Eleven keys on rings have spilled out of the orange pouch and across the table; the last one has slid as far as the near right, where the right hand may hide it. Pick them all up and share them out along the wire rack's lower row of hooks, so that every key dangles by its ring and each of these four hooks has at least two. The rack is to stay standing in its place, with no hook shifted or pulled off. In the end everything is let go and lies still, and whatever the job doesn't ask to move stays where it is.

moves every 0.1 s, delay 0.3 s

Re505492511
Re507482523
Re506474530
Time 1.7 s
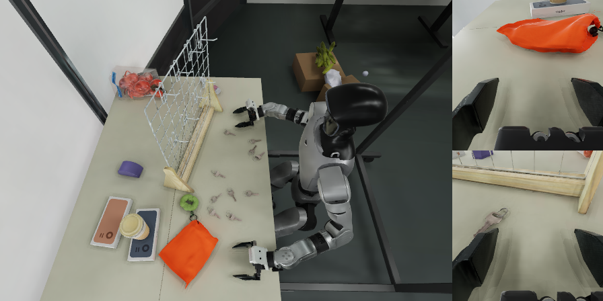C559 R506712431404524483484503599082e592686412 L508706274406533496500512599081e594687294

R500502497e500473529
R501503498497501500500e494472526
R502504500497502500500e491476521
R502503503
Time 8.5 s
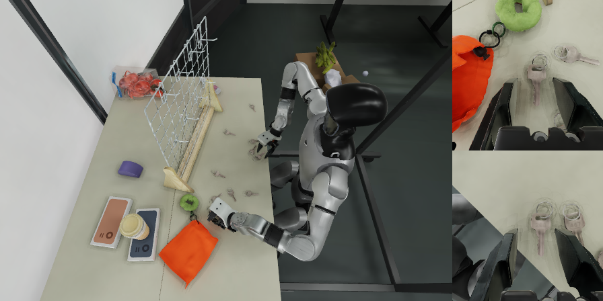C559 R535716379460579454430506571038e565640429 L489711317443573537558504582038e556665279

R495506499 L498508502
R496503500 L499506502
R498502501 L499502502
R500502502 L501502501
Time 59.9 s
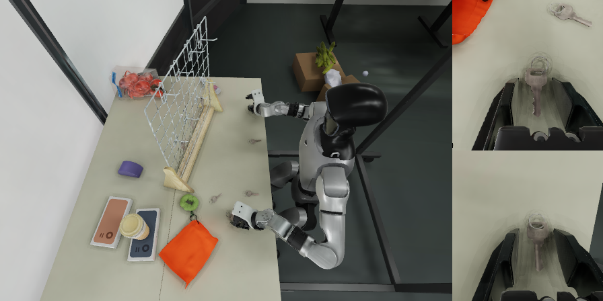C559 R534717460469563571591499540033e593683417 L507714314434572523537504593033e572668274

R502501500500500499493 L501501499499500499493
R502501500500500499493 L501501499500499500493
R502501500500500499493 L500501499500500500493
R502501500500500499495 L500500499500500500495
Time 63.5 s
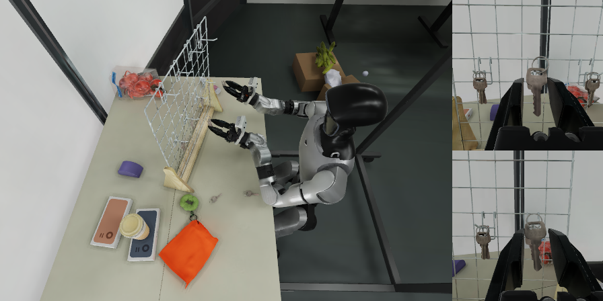C559 R496649429412457520523497597024e586680420 L489649377408469524524503597024e543680322

hold
hold
R496502502 L495502501
R492503503 L491504502
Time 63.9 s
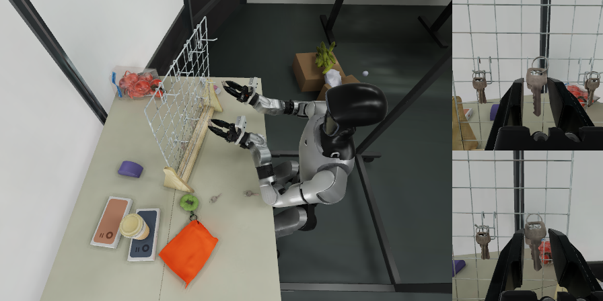C559 R497649429412457520523497597024e585680420 L489650377408469524524503597024e543680323

R490505503 L490505503
R492506502 L492503501
R493506501 L492502501
R493506501 L492502501
R492506501 L492502501
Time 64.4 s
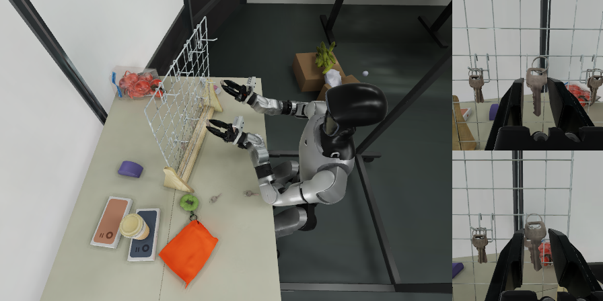C559 R494649430412457521524498597024e583681419 L486652378408469524524503597024e543680324

R492506501 L492502501
R495505501 L494501500
R497504500 L496500500
R498503499 L498499499
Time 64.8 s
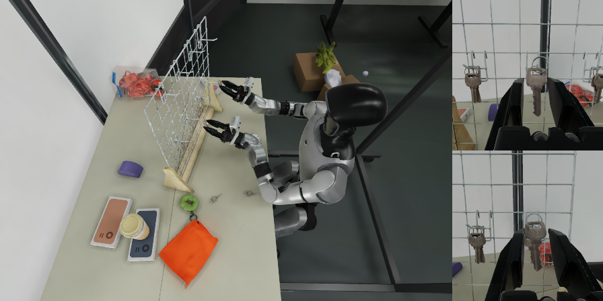C559 R492651431412457521524498597024e581681419 L484653379408469524524503597024e543679325

R499502499
R499502499
R499502499
R499502499
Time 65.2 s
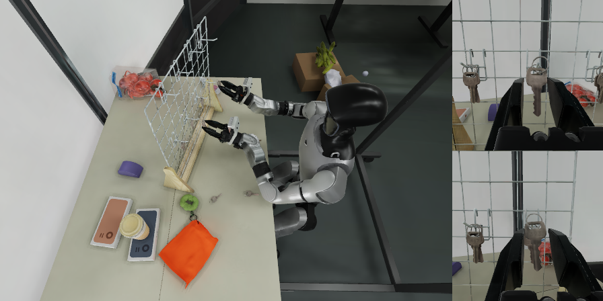C559 R492651431412457521524498597024e581681419 L483653379408469523524503597024e542679325

hold
hold
hold
hold
R499500500 L499500500
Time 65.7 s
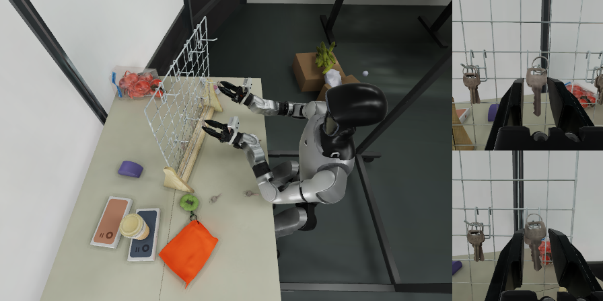C559 R491652431412457520524498597024e580681419 L483653379408469523524503597024e542679325

R497501501 L498501501
R496502501 L497502501
R496503501 L496503501
R497503500 L496502502
R497502501 L496502502
R496502501 L497502502
R496502501 L497502501
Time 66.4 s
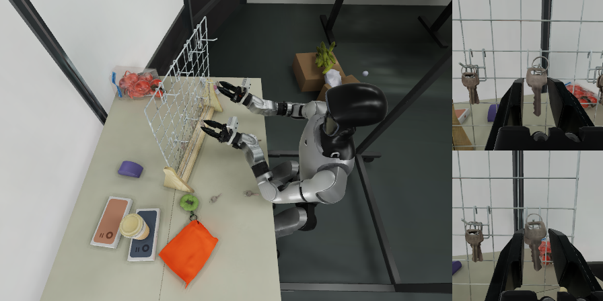C559 R490652431412457520524498597024e579681418 L481653379408469523524503597024e542679326

R496503501 L497502501
R497503501 L496502501
R496503501 L495503502
R495503501 L494504502
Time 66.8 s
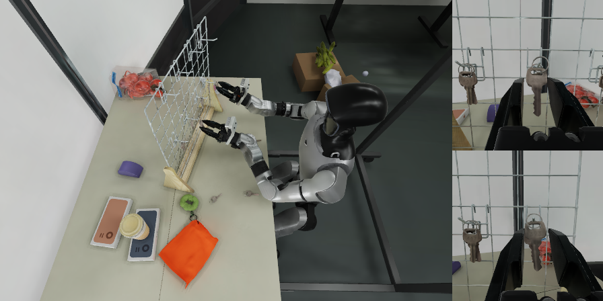C559 R489653432412457520524498597024e578681418 L480654379408469523523503597024e542678327

R493504501 L494504502
R493505501 L493504502
R493504502 L493503502
R493502502 L493502502
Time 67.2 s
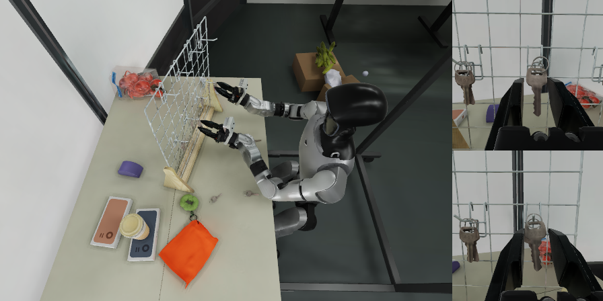C559 R487654432412457520524498597024e576682417 L478655380408469523523503597024e542677328

R494500501 L494501501
R495500501 L495500502
R497500500 L497501501
R498501500
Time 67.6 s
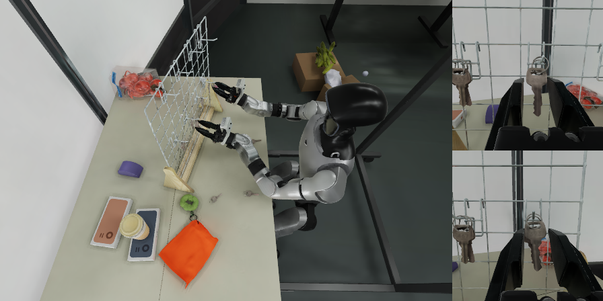C559 R485654433412457521524498597024e574682417 L476655380408469523523503597024e541677329

hold
hold
R499499498
R499499498
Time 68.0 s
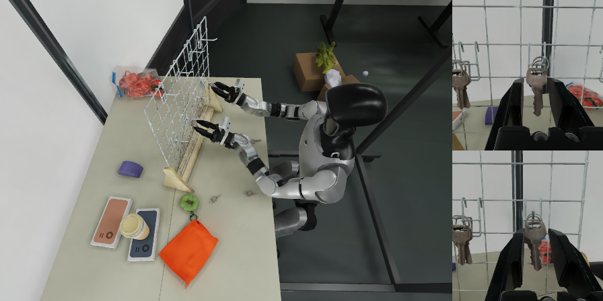C559 R484655433412458521524497597024e573681417 L475655380408469523523503597024e541676330

hold
hold
hold
R500500500500500500514 L500500501500501500514
